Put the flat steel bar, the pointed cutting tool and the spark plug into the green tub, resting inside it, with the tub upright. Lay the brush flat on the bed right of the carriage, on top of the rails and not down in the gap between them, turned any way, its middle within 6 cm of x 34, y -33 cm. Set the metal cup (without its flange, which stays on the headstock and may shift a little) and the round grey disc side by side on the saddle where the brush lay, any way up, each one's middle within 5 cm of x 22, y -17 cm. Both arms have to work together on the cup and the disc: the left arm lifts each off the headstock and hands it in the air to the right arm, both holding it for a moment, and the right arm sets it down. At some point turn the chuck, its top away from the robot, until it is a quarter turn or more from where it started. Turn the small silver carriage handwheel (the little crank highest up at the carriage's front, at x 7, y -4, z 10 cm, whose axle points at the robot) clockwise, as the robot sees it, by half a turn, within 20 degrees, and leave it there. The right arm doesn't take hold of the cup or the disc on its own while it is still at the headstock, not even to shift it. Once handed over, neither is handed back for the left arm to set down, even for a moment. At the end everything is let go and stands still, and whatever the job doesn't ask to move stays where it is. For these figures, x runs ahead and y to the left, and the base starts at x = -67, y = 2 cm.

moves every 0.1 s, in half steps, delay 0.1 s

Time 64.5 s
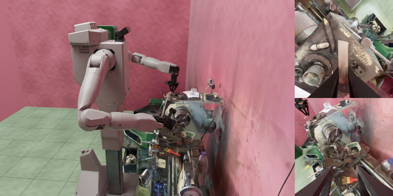C520 R546680613551534579575527440044e416642538 L562675765493599493435500576017e472609821 E505560

L500496500
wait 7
L501498486500496502490
L505500472498490502490
L511504433496480500490
L516506403494474500490
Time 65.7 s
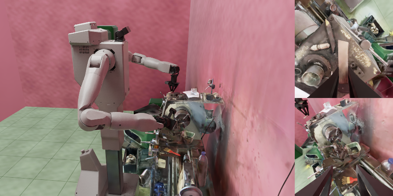C520 R546680613551534579575527440044e416642538 L562675762491599493430499572017e474610820 E505560

L521506373492468500490
L522508359492464500490
L524508353492462500490e561550435
L524510353492462502490e563544431
L532510361492464500490
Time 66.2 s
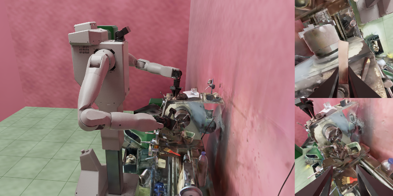C520 R546680613551534579575527440044e416642538 L565680728491599486409498542017e486625805 E505560

L539514362492466498490
L535532365494470498490
L529544363494472500490
L529548363494472500490
L531548363494472500490
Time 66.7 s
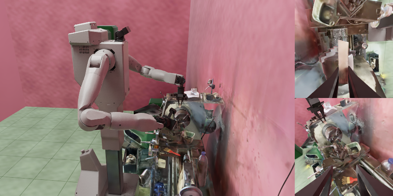C520 R546680613551534579575527440044e416642538 L573687701496598480401500516017e497637787 E505560

L529554363494470500490
L525562363496466500490e519556379
L515578371498464502490e501564376
L505592376498464502490e481574367
L496606396498466502490e446592358
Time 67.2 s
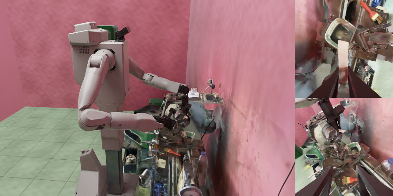C520 R546680613551534579575527440044e416642538 L580701674503597477401501489017e501650763 E505560

L491618414498468502490e424598349
L485620437498474502490e423582371
L480622455498478504490e430564393
L477598469500488504490e445544422
L477562479500496504490
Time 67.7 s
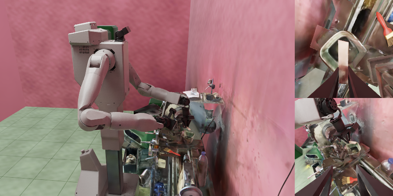C520 R546680613551534579575527440044e416642538 L581722662508597478405501469017e491664740 E505560

L490520488
L512492500
L514488503
L508492502
L506494502
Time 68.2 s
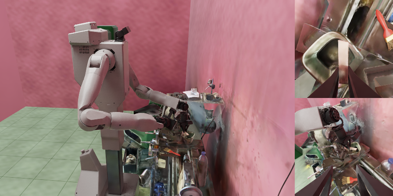C520 R546680613551534579575527440044e416642538 L578728659506597478405499468017e486668734 E505560

L506494502
L504496502
L504496502
L502496500
L502496500
L500496500
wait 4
L502502504
L504506504
L508518506500504500490
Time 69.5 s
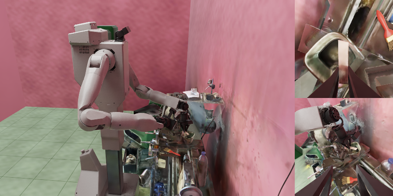C520 R546680613551534579575527440044e416642538 L579728659507597478405500469017e487667734 E505560

L508528506
L506536506e489506468
L502538500498502502490e486508461
L491544486
L481548483498504504490
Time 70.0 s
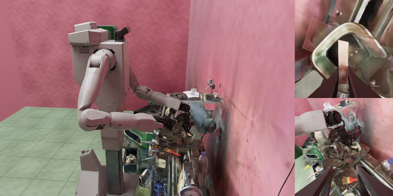C520 R546680613551534579575527440044e416642538 L584734664509597478405502470017e486668730 E505560

L488538490
L492528494
L494518494e491502476
L494510494e489502476
L490508490500500502514
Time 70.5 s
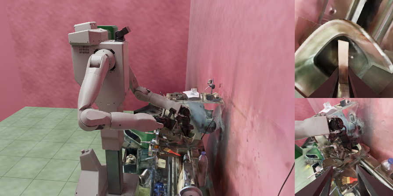C520 R546680613551534579575527440044e416642538 L583741663508597478404502471017e485669726 E505560

L486508491500500504512
L490504494498500504510
L492502496
L492504496
L494502496
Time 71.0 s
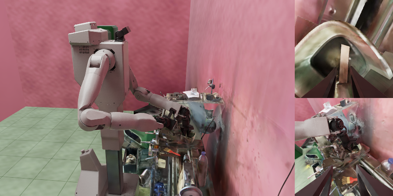C520 R546680613551534579575527440044e416642538 L582742662508597478404501471026e484669725 E505560

L494502498
L496500498
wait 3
L500484502
L500468502
L504432510502504498500
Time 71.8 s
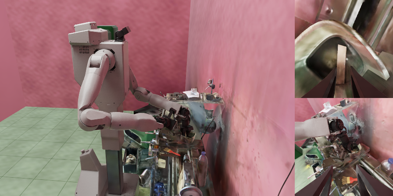C520 R546680613551534579575527440044e416642538 L581742661506597477404499471026e484669725 E505560

L509404518502506496500
L518380537504514496500e518486555
L518364545502524496500e533476565
L524360557504536492500
L525360569504544494500
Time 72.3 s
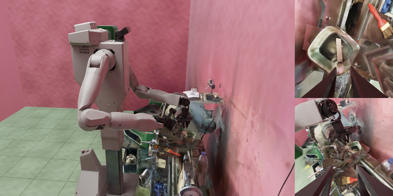C520 R546680613551534579575527440044e416642538 L579718665501597477401497486026e487667736 E505560

L520374587506542494500
L512384594506538494500
L494406608508532494500e527436625
L481424617508526496500e514430640
L468432637512524496500e496426652
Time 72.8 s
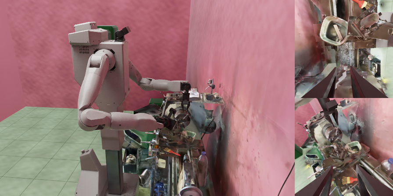C520 R546680613551534579575527440044e416642538 L579692683495598480402499519026e496656759 E505560

L464426662512524494500e483418663
L457422676514526493500e469406671
L449420684514528493500e459392678
L442428695512532494500e443382682
L432436705512536496500e425370685
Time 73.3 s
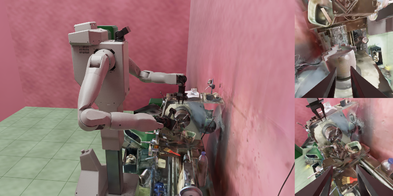C520 R546680613551534579575527440044e416642538 L572682707495599486405500533026e493644783 E505560

L427454715510540496506e409360686
L421468723508544496506e395352682
L423486713508542498500e395356664
L424498701506540500500e396360646
L439500669504530500500e413378618
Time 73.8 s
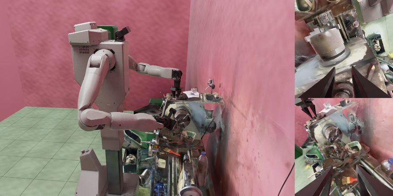C520 R546680613551534579575527440044e416642538 L565678732495599490413501548031e483629804 E505560

L451502636504522500500e432398591
L466500597504514500500e452426562
L480496557502508500500e471454535
L495494522
L500496494
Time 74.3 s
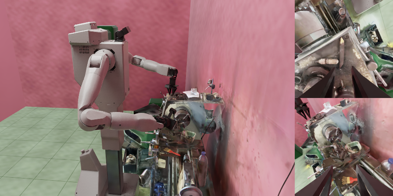C520 R546680613551534579575527440044e417642538 L558679753494600493418499558031e473615818 E505560

L502496492
L502496496
L502496496
L500496498
L500496498
hold
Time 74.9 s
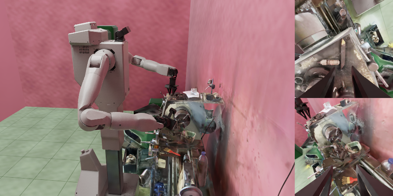C520 R546680613551534579575527440044e417642538 L558679752494600492419500558031e473615818 E505560

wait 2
L498500498
L498502496
L496506494
L494510492
L494510492
L494510492
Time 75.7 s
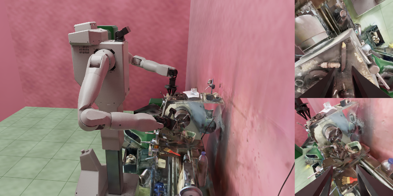C520 R546680613551534579575527440044e417642538 L557680751494599492419500559031e473616818 E505560

L496510492e506492500
L496510492502502500500e506490500
L498504496
L506496494
L502500496
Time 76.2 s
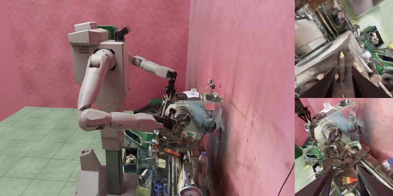C520 R546680613551534579575527440044e417642538 L555684748493599492420499560031e474616818 E505560

L500506498
L500508498
L500508498
L498512500
L498514500
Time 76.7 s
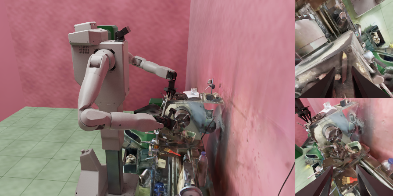C520 R546680613551534579575527440044e417642538 L555685747494600492420500560031e474616817 E505560

L498510502
L500510502
L502510502e506492500
L502510502e506492500
L504504504
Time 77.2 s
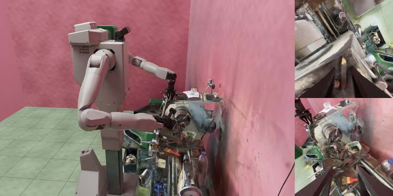C520 R546680613551534579575527440044e417642538 L555688747494600492420500560031e474617817 E505560

L500508504
L500510504
L500514504
L500500500
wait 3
L500502500500500500481
L500500500500500500481
L496498504500500502490
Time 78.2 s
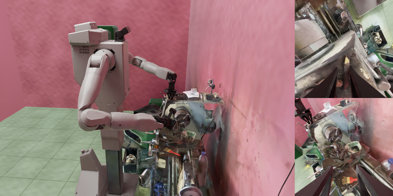C520 R546680613551534579575527440044e416642538 L556688746495600491420501560017e474617817 E505560

L496496506
L496498504502500502488
L496498504502500502488
L498498502500500500491
L498498502500500500491
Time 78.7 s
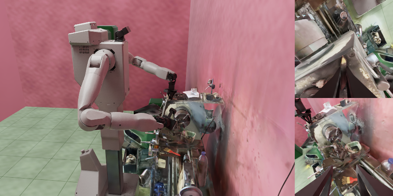C520 R546680613551534579575527440044e416642538 L556688746494600492420500560010e475616817 E505560

L500498500500500500491
L500484500
L500472500
L500446500
L506422500
L512424500
L514440501
L506468500
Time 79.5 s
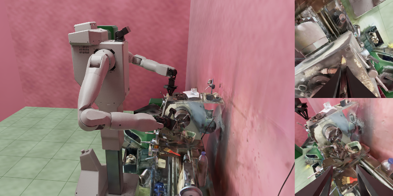C520 R546680613551534579575527440044e416642538 L555677747493599492420499560010e475613818 E505560

L502484498
L504490498
L504492498
L504492498
L502494498
L500494498
L500494500
hold
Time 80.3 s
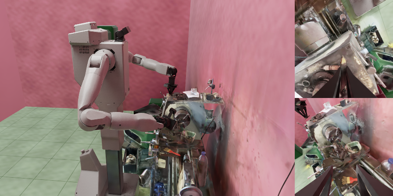C520 R546680613551534579575527440044e416642538 L555675747494599492420500560010e475612819 E505560

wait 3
L507500486498496500491
L513502471498490500491
L530504439496478500491
L540510408492470502491
L551516378488464502491
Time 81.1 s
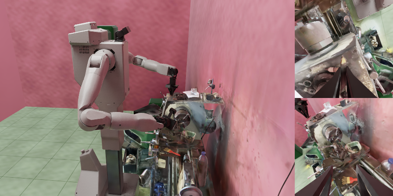C520 R546680613551534579575527440044e416642538 L558676740494599490413500550010e479616815 E505560

L555518364488460502491
L554526356490462502491e576556407
L556532348490464502491e576552399
L556532346492472500491e572554389
L552536344492476498491e563556381
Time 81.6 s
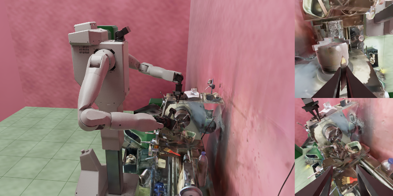C520 R546680613551534579575527440044e417642538 L570683712496598482402499520010e493631796 E505560

L550544342494478500491e559556372
L543552336494478502491e552558360
L541560330494474502491e542562350
L539568326494470500491e532564339
L529584329496464500491e511572333
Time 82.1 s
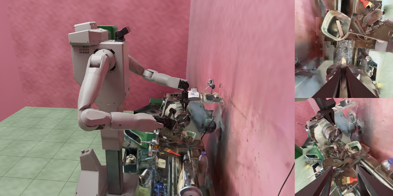C520 R546680613551534579575527440044e416642538 L580693684499598478400500502010e503642772 E505560

L517602331496458502491e493580324
L504624352498458502491e469584331
L493644370498458504491e443594324
L486644400500466504491e436582348
L481642427500472506491e435570371
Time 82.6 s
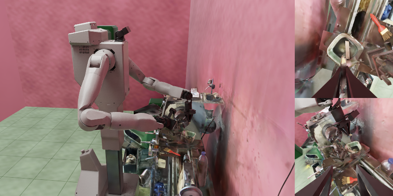C520 R546680613551534579575527440044e416642538 L586709661507597477402502480010e502654747 E505560

L476616451500482506491e446550404
L475584469500490506491e459532436
L479538481
L496502492
L512486502
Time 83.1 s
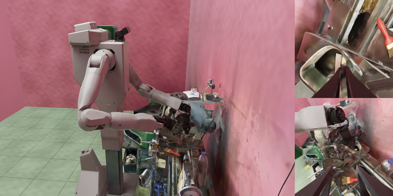C520 R546680613551534579575527440044e416642538 L581729653505597478405498469010e493664731 E505560

L510488500
L504494498
L502496498
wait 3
L502502502500502498491
L502506502500506500491
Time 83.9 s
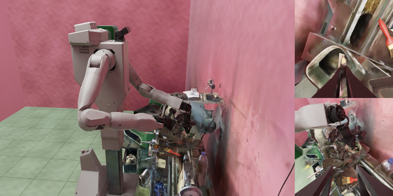C520 R546680613551534579575527440044e416642538 L583728654507597478405499469010e493663731 E505560

L502516504500508500491
L506522506500508500491
L504530504500508500491e493502478
L502536504500506502491e491504474
L494534492
